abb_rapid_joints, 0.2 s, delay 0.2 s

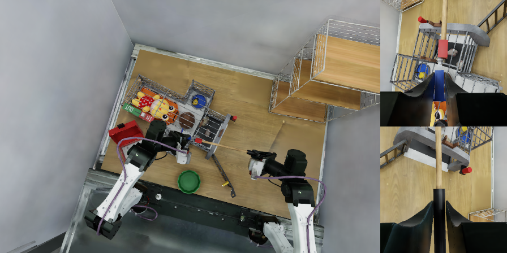R joints 11 71 66 -47 -43 -77, 293 -156 223, 32 75 -58, 88 0 48, 18. L joints -16 69 62 -36 45 68, 292 128 231, 32 -82 -48, -86 -5 -50, 14. Camera 172 93 1117, 19 4 -98, 23 -97 0
T_ROB_R: MoveAbsJ [11.5,71.0,66.3,-46.9,-42.7,-77.1], vmax, fine, tool0;
T_ROB_R: g_MoveTo 18.1;
T_ROB_L: MoveAbsJ [-15.8,68.8,62.3,-35.9,44.5,68.0], vmax, fine, tool0;
T_ROB_L: g_MoveTo 13.6;

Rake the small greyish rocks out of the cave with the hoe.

T_ROB_R: MoveAbsJ [12.1,71.2,66.4,-46.8,-43.4,-77.1], vmax, fine, tool0;
T_ROB_R: g_MoveTo 0.0;
T_ROB_L: MoveAbsJ [-13.2,68.0,61.1,-38.1,50.3,71.3], vmax, fine, tool0;
T_ROB_L: g_MoveTo 0.0;
